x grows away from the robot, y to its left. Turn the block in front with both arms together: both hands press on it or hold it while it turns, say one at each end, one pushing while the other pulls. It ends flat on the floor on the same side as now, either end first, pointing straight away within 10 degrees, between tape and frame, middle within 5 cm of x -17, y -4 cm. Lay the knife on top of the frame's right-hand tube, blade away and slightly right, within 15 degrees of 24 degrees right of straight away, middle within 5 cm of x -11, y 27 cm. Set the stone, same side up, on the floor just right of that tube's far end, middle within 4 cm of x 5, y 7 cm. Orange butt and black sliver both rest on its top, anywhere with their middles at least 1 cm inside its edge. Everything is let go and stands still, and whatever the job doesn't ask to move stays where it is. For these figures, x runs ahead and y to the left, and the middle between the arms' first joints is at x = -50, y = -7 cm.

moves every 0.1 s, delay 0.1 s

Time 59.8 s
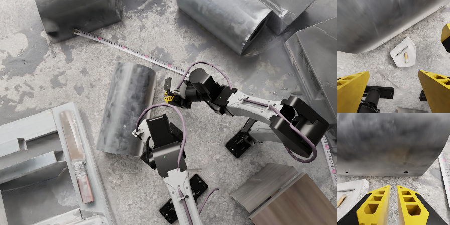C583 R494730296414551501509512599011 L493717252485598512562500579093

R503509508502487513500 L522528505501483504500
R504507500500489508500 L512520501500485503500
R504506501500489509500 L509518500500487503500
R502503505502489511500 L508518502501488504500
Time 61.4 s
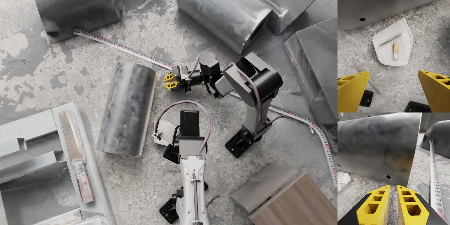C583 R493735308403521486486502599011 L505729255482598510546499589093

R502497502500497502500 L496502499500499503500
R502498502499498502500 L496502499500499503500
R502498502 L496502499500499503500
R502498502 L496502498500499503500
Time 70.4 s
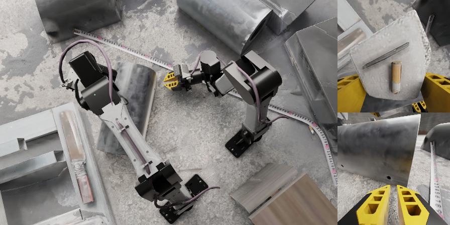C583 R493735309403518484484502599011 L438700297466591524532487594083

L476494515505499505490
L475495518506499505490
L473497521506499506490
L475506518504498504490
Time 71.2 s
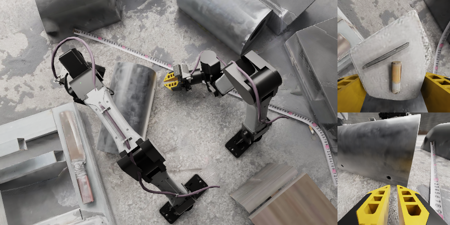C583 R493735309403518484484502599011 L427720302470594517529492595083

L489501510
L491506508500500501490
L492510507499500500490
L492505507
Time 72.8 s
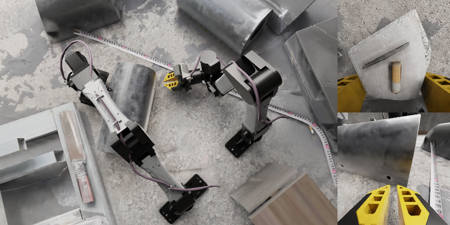C583 R493735309403518484484502599011 L426744304480598505529501596083

L496501502
L497500501
L498499500
hold
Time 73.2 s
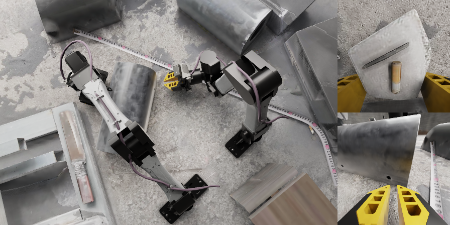C583 R493735309403518484484502599011 L425744305479598506529501596083

hold
hold
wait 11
L499499500500500501514
L500499500500500501512
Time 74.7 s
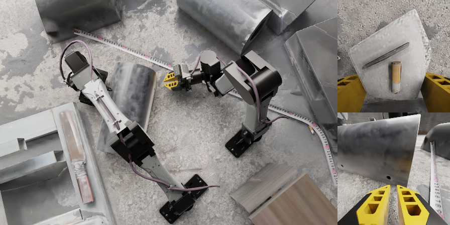C583 R493735309403518484484502599011 L425744305479598506529500596083

L500499500500500500510
L503500498
L504500499
L505500499
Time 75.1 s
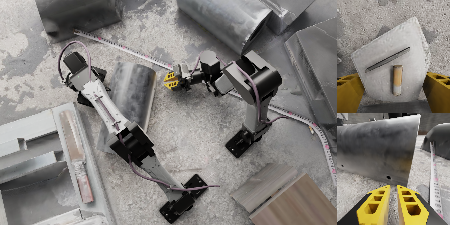C583 R493735309403518484484502599011 L423744305478597507528500596093

L505500499
L505500499
L505494500500501500500
L505488500501501501500
L505482500502501502500
L504473501503501503500
L503466502504501504500
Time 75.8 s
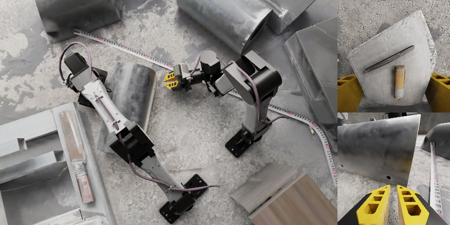C583 R493735309403518484484502599011 L424745304478597507528500596093

L503464502505501505500
L504453498504502504500
L505443494503504503500
L507438481505512505500
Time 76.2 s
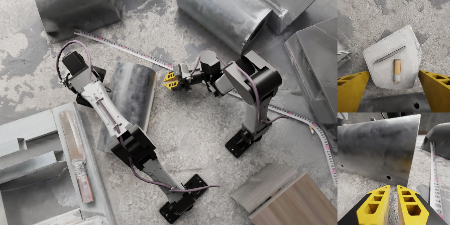C583 R493735309403518484484502599011 L425737303477597508528499596093

L507434472510519507500
L512436460510524507500
L515443458509527506500
L519454460507530505495
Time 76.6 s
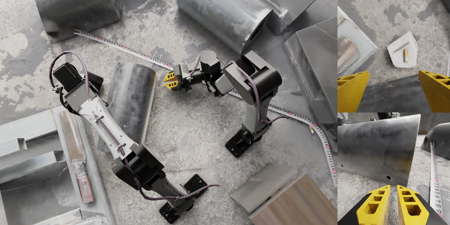C583 R493735309403518484484502599011 L424718290470593522542492591093

L521461463506531504495
L523463465507532505500
L523462467508533506500
L526465469509533506500
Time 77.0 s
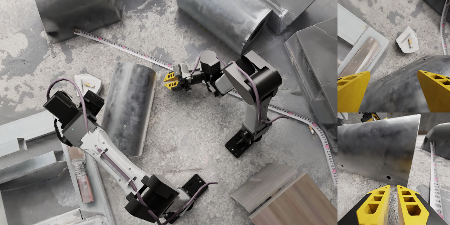C583 R493735309403518484484502599011 L427707275473590534562489578089

L527469472509532507500
L525479483507526505500
L528483484507527505500
L531485479507528505500
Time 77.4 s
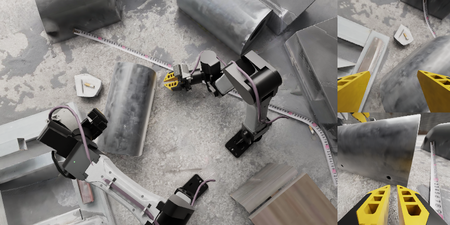C583 R493735309403518484484502599011 L431700266476585546578489561089

L527487484506523503500
L529485484508524505500
L534488483509527506500
L540492475510529506500
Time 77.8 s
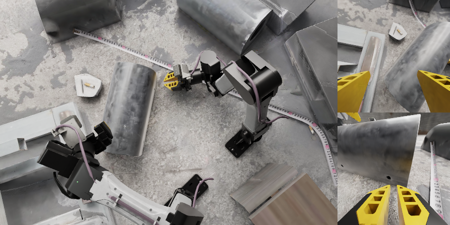C583 R493735309403518484484502599011 L437698256482582554588489546089

L541490476511531508500
L543493479512533509500
L543495481513533511500
L543499482514533511500
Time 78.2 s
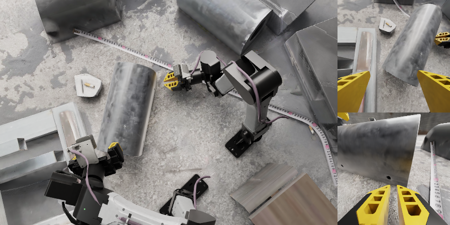C583 R493735309403518484484502599011 L447698244492578562596490524089

L542500483514533512500
L530498493512527511500
L525504495512524512500
L527513493512522510500
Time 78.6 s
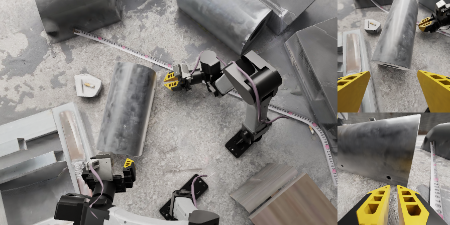C583 R493735309403518484484502599011 L455701237502573569600496501089

L529519490511521507500
L522524495509518507500
L515528501508514506500
L512531503506510502500
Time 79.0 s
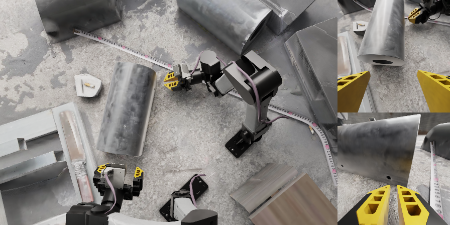C583 R493735309403518484484502599011 L462710233510570571599500486089

L509526504506507500500
L508520505505505499500
L507516505505504498500
L506513506504503498500
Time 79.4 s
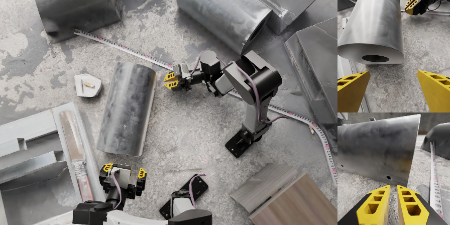C583 R493735309403518484484502599011 L463719232513570571598501482089

L505511506504502498500
L506509506504502498500
L507508506504502497500
L507508506504502497500
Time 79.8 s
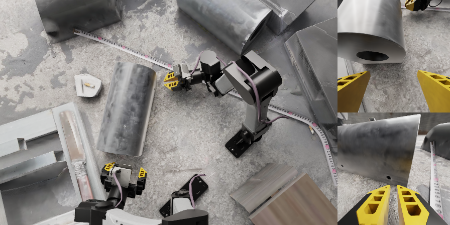C583 R493735309403518484484502599011 L463723232513569571598500482089

L506507506504502498500
L506506506503502498500
L506503506503502498500
L507501506503502498500
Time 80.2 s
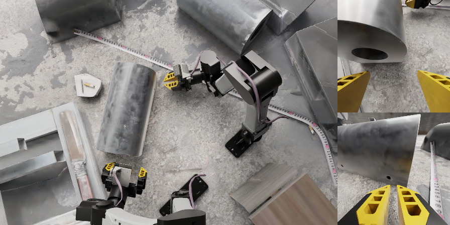C583 R493735309403518484484502599011 L463725232513569571598500482089

L507501506503502498500
L507500506504502498500
L507500506503502498500
L507500506503502498500
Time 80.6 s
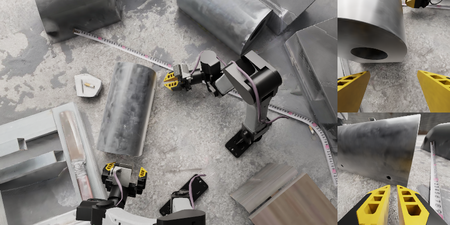C583 R493735309403518484484502599011 L463726232514569571598500482089

L506499506503502498500
L506499506504502498500
L506499506503502498500
L506499506503502498500
L506499506503502498500
L506499506504502498500
L506499506504502498500
R496500501 L509501512503502498500
R493500502 L513502518503502499500
R489500502 L516503522504501498495
R487500503 L517500524504500497495
R486500502 L515497524504500496500
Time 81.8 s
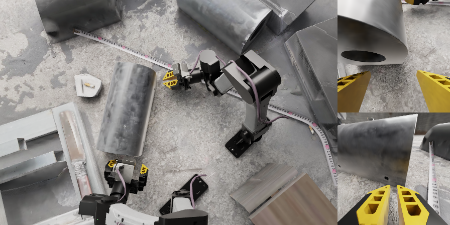C583 R492735310403518485485502599011 L464729236512570570598502480085

R485499501 L514496523504500495500
R489500500 L512495518504500496500
R489500499 L511495516504500496500
R489501499 L511494516505500497500
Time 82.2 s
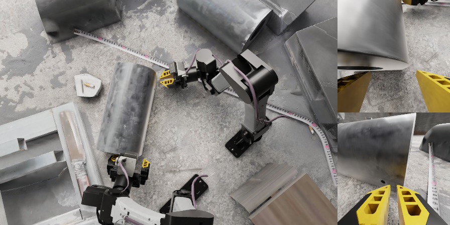C583 R489735311403518485486502599011 L465730240513571570598501481085

R489500499 L511495516505501497500
R491500498 L512495516505501496500
R494500498 L512495516504501497500
R495500497 L512495516504501497500
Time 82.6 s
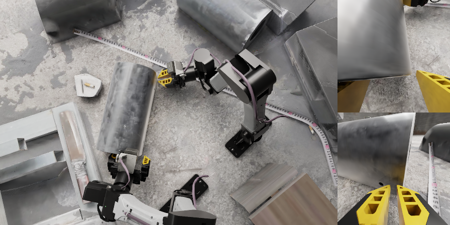C583 R487735312403518486486502599011 L466730243512570570598501482085

R495500497 L512494513504501497500
R495500497 L511495510504502496500
R495500497 L510495508504502497500
R495500497 L510495508504503498500
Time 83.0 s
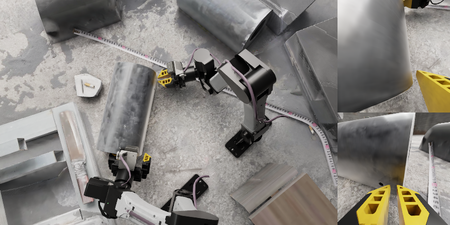C583 R487735312403518486486502599011 L466730244512570570599500483085

R495500497 L510495508504503498500
R496500497 L510495508504503498500
R498500499 L510495508504503498500
L509495507504503498500
